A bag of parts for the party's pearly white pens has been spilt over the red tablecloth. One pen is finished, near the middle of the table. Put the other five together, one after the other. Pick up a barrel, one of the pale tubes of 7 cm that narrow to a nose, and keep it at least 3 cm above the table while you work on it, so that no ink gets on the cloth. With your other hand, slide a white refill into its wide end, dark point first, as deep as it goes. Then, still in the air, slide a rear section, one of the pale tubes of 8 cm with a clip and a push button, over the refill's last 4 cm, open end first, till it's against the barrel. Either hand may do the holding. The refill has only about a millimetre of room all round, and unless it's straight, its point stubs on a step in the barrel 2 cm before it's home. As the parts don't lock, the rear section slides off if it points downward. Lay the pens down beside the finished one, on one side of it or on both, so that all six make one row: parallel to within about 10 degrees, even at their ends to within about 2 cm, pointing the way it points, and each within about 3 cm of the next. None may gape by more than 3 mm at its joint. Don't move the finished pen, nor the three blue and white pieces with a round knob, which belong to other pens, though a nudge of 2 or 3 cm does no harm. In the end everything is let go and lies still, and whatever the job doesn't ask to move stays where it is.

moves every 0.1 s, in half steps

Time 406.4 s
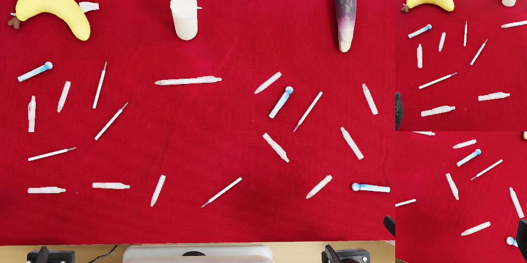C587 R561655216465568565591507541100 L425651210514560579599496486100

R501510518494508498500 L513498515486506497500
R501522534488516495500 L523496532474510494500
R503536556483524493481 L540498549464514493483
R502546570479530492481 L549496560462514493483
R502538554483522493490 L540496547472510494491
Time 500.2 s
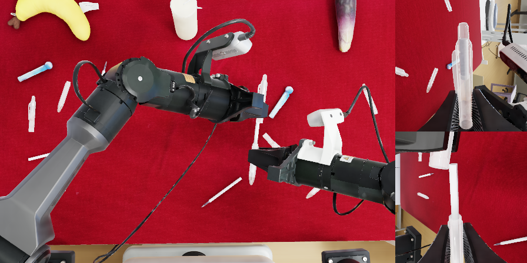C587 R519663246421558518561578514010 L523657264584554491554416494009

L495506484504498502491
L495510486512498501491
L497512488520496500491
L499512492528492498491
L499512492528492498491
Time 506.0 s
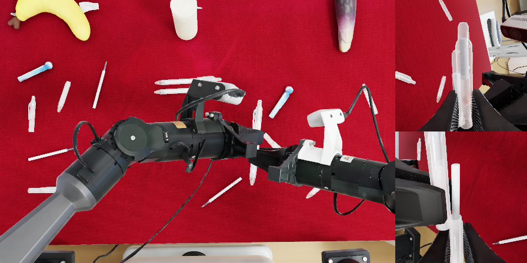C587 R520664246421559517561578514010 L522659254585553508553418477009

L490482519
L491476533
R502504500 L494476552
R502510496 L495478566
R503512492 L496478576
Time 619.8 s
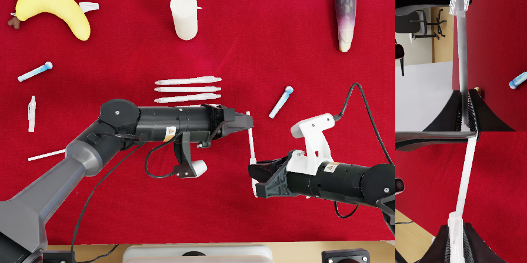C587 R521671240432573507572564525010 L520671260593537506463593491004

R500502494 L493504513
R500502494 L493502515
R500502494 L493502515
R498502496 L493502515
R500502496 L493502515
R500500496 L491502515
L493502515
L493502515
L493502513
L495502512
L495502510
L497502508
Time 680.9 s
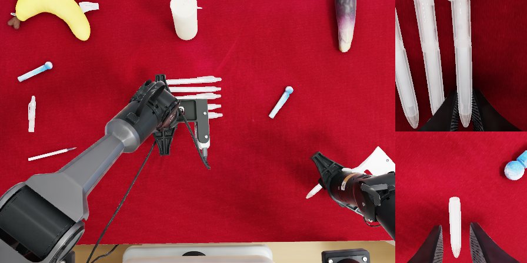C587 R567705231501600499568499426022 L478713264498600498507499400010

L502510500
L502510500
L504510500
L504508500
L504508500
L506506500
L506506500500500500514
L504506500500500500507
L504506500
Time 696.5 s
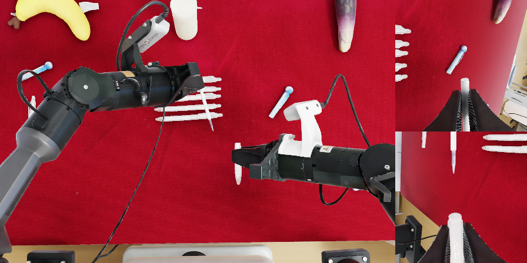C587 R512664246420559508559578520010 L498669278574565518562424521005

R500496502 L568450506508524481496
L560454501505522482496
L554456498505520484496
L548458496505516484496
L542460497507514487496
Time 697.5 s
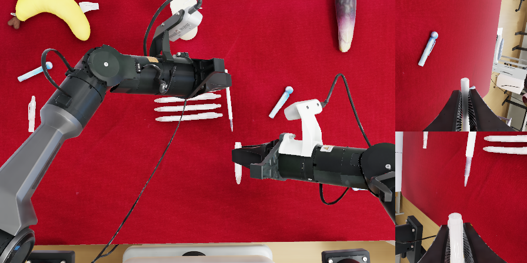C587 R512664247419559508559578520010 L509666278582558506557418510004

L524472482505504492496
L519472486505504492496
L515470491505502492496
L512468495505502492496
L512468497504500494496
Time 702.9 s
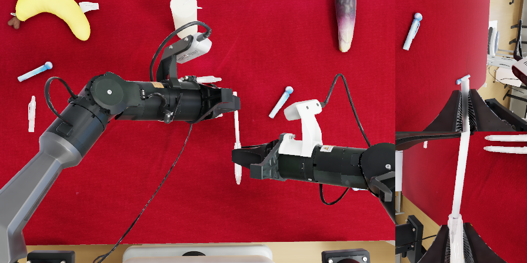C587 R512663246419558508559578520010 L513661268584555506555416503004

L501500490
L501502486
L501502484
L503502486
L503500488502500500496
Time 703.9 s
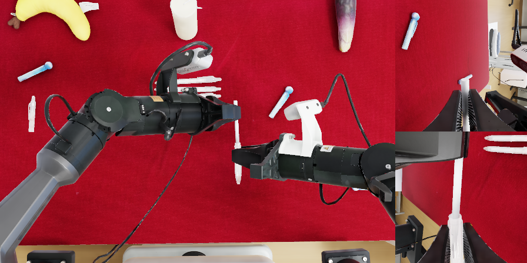C587 R512663247419558508559578520010 L513660263583554510555417495004

L503496488518502501496
L503496490518502501496
L503498490516502503496
L501498490514502503496
L501502488508500501496
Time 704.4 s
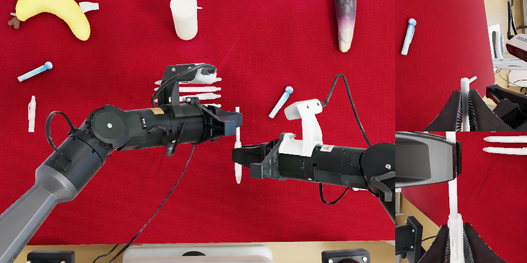C587 R512663247419559509559578520010 L513659261583554514556418486004

L501504488
L501506486
L501506486
L501504490
L501504490
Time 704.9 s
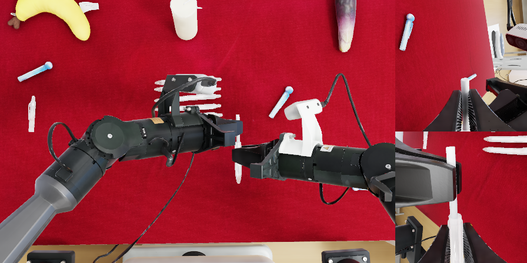C587 R512663247419559509559578520010 L514660258583554515555418484004

L501504490
L501506486
L501506484
L501504490
L501504492
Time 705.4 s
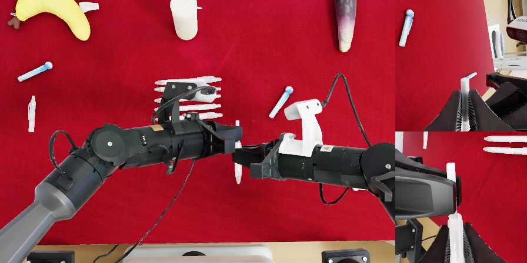C587 R512663247419558509559578520010 L514660255583553516555418484004

L501504490
L501504490
L503504490
L503504492
L503504492
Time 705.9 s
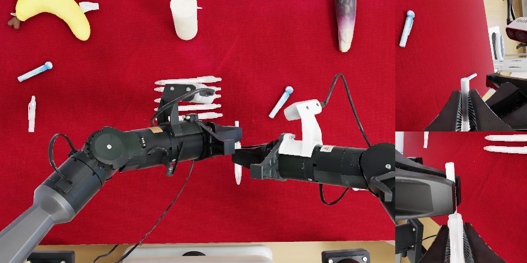C587 R512663246419558508559578520010 L514660255583553517556418485004

L503504492
L503506492
L503504492
L503504492
L503504492
L502504494
L502504494
L502504494
L502504494
L500502494
L500502496
L502502496
L500502496
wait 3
L500500504
L501498508
L501498508500502500522
L499498508500500500522
L499498510500500500516
R498498496 L494498524504494502500
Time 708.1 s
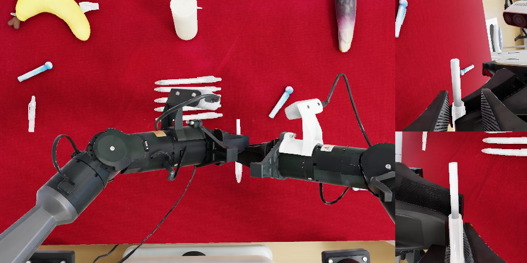C587 R513664247420559509559578520010 L515660252584553512554418484025

R498498494 L492500529504492502500
R498498494 L492498529504492502500
R498498496 L492498527504492502500
R498500496 L472486522504492500500
R498500496 L455474514504494500500
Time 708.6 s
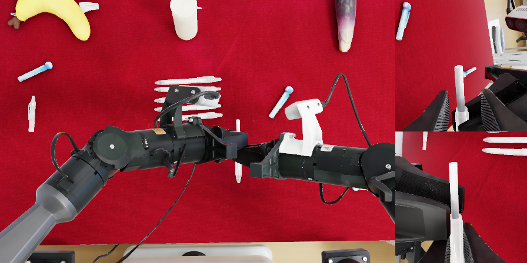C587 R513664247419559509559578520010 L513660254583554514556418484025

L439478507502496504500
L434484499500498506500
R499502512 L424502494495498512500
R500504526 L416514495493498517500
R499506532 L420518498495498518500
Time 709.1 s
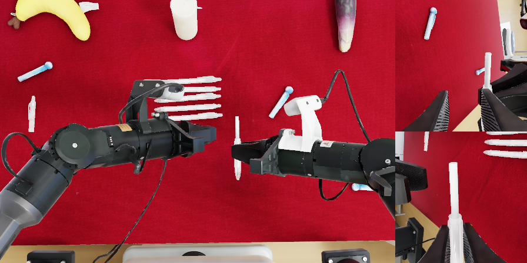C587 R512663249419558509559579520010 L499660255579560515562423486025

R502504530 L418522499494498520500
R502502524 L416524499494498520500
R502500522 L412526499492498521500
R501504514 L438518497495498516500
R502506506 L438518497495498516500
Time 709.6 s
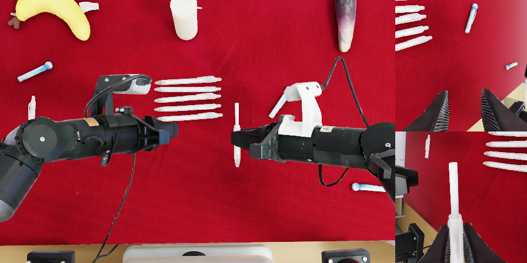C587 R512663254419557509558579520010 L485664257570570514571431490025

R502508502 L432522496495498518500
R502506500 L418528497494498520500
R504506500 L438520497497498516500
R504506498 L436520497497498516500
R502506498 L432522498495498518500
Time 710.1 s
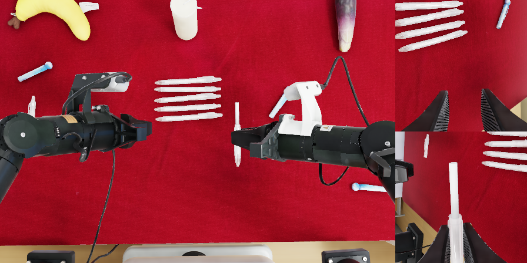C587 R512663254419558509558579520010 L471670257560579512580440492025

R502504500 L418528499494498520500
L438522499495498516500
L438524499495498516500
L432528498495498518500
L422534500492498521500
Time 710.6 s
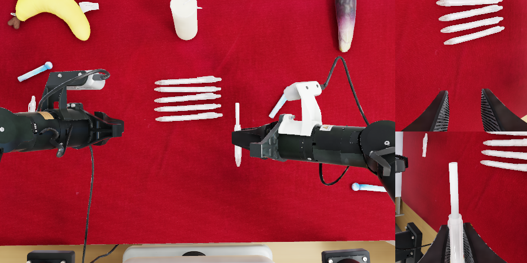C587 R512664254419558508559578520010 L457674258550586511587450494025

L440528499495498516500
L440530499493500515500
L432530502495498518500
L419536503492500521500
L440526503495500516500
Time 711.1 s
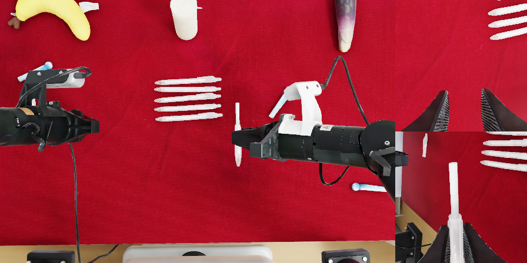C587 R512664254419558508559578520010 L443681259539592508592461497025

L439526505495500516500
L433530505497500518500
L421536506494500522500
L440528503497500516500
L439528505497500518500
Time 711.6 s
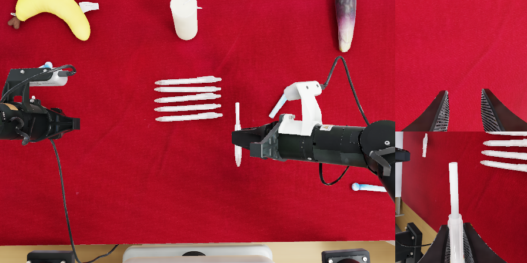C587 R512664254419558508559578520010 L431686259528596504596472498025

L431532508496500520500
L421538510496500522500
L439528509499500516500
L439530509501500516500
L435534511501500518500
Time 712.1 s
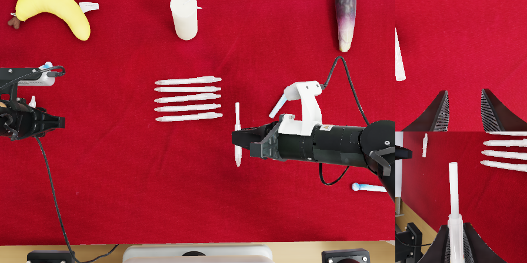C587 R512664254419558508559578520010 L419693259516599500599484498025

L429538512498500520500
L443528511499498516500
L453526510501498514500
L461524509501498512500
L465526509501498512500
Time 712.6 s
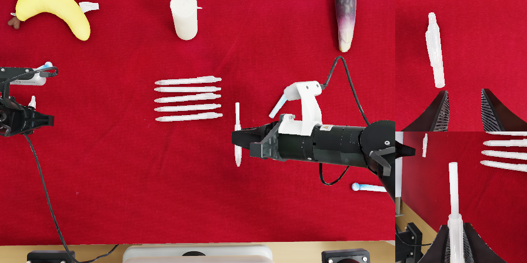C587 R512664254419558508559578520010 L409699261506600498600494497025

L467522507501498510500
L471518508501498508500
L479510506502498506500
L486512505
L490514505
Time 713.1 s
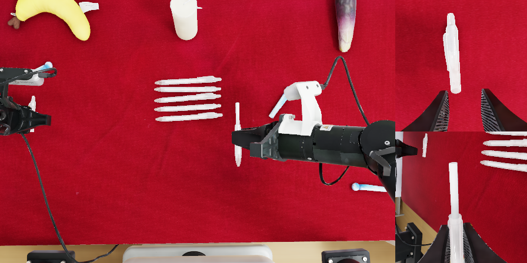C587 R512664254419558508559578520010 L405702261502600497600498497025

L490518505
L490518503502498504500
L490518501
L492512499
L494510498
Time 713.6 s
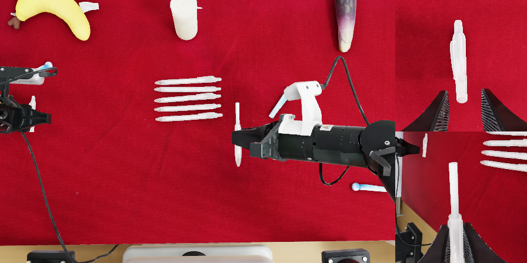C587 R512664254419558508559578520010 L404704262500600498600500497025

L496506496
L496506496
L496506496
L498506496
L498504496
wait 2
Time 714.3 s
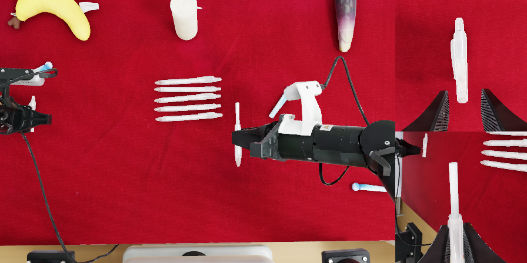C587 R512664254419558508559578520010 L404705262500600498600500497025

hold
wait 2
L498512500
L498524500
L498534500
L498538500
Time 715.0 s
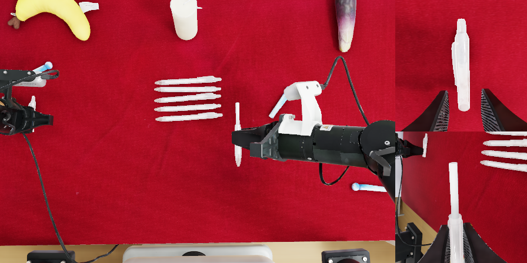C587 R512664254419558508559578520010 L403709261500600498600500498025

L498534502
L498528502
L498520500
L500514500
L500506500
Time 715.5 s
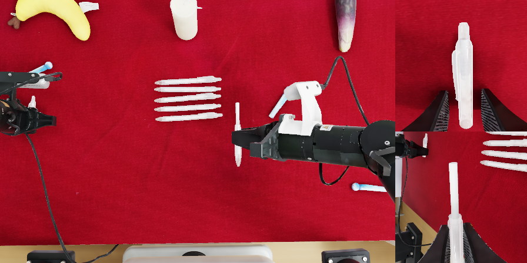C587 R512664254419558508559578520010 L403713261500600498600500498025

L500506500
L500504500
hold
L500502500
hold
L500502500500500500474
L500502500500500500474
L500502500500500500487
L500502498498500500491
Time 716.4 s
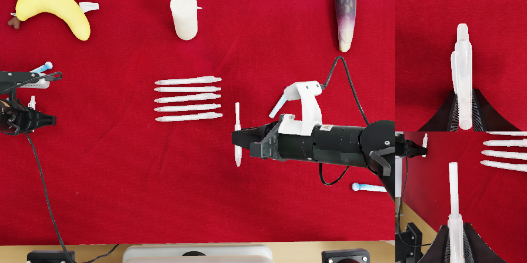C587 R512664254419558508559578520010 L403713262500600499600500498009

L500502498498500500491
L500502498500500500491
L510482501498500496491
L518464503499500492491
L548442508499500484491
L577422518500500476491
L592418528502500474491
L598426528504500474491
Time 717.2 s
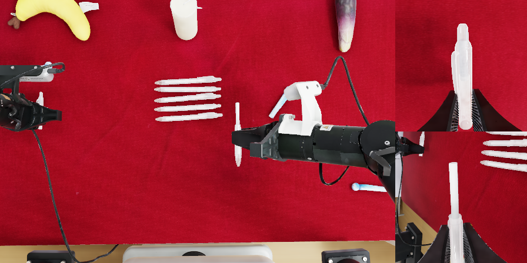C587 R512664254419558508559578520010 L410706263509600496600491499009

L594432524504500474491
L567448515503500482491
L567448515503502482491
L575444518504502480491
L591438521504502476491
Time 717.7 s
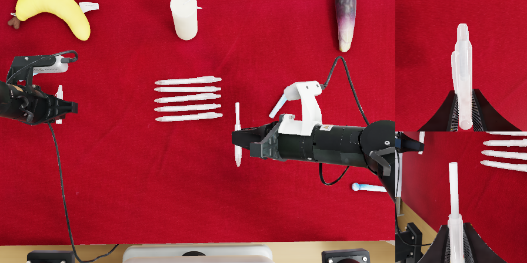C587 R512664254419558508559578520010 L425699266522598496598478500010

L571446518503502482491
L571446516504500480491
L577444516504500478490
L591438519504500476490
L573446516504500480490
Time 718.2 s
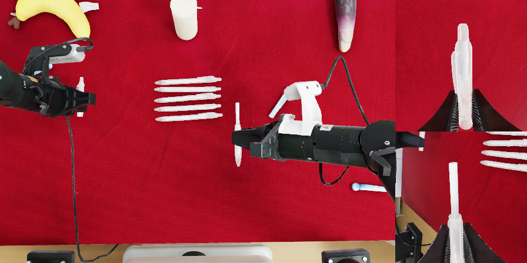C587 R512664254419558508559578520010 L438692269533594497594467500010

L573446514502500480491
L579446512502500478491
L593442516502502476490
L573454510502502480490
L574454508502502480491
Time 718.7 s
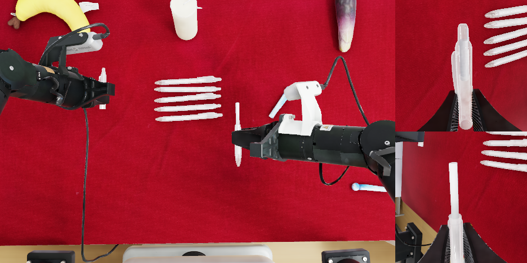C587 R512664254419558508559578520010 L451686272543590498590457500010

L580452508500502478491
L593446512500502476491
L574454508500502480490
L576454506500502480490
L580452506500502478490
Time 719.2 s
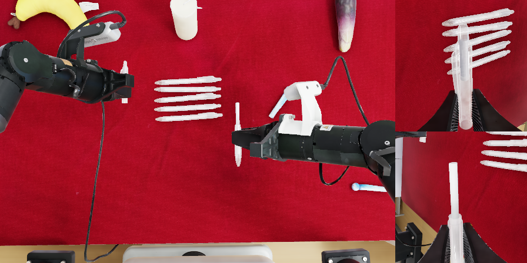C587 R512664254419558508559578520010 L462681275551586498586449502010

L594446508500502474491
L574454504502502480491
L576452504500502478490
L582448505500502478491
L596444508500504474490
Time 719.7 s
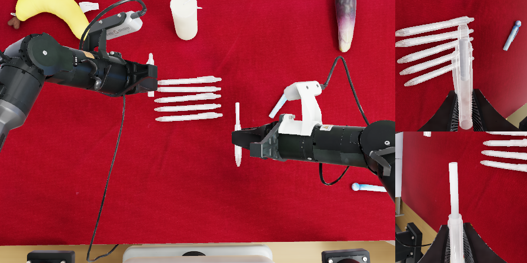C587 R512664254419558508559578520010 L475676277561580499580439503010

L574452500502504480490
L574450498502504478490
L580448501502502476490
L594442504502502474490
L574450502502502480490
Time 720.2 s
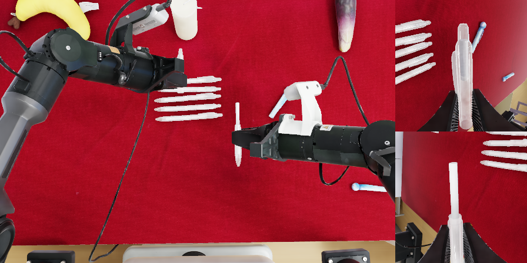C587 R512664254419558508559578520010 L489671278570572498572430503010

L576450502502502478490
L580448502504502478490
L586446503504502476490
L570450500504502480490
L561454495503502482490
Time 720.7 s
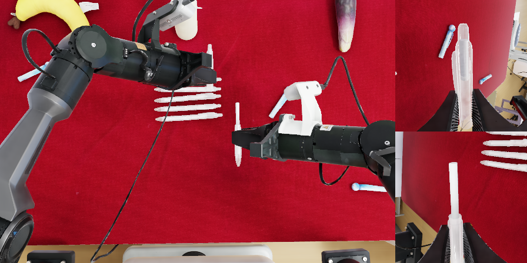C587 R512664254419558508559578520010 L502666279577564497564423503010

L553456492503500482490
L551458490503500482490
L547458490503502484490
L541462489503504486490
L531468492505504490490
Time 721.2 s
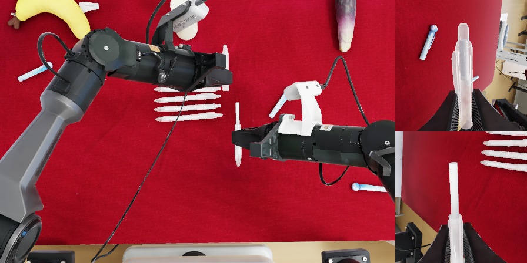C587 R512664254419558508559578520010 L509664279581559498559420505010

L527468490505502490490
L523468486505502490490
L524470480505502490490
L524470476505504490490
L522466476507504491490
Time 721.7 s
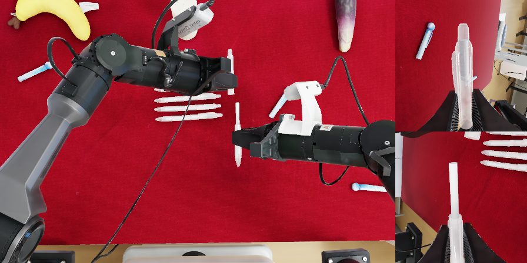C587 R512664254419558508559578520010 L512665277581558498558419506010

L518460481507504491490
L515458487507504493490
L513458491507504493490
L513460491507504493490
L513460491507504493490
L513460493507502493490
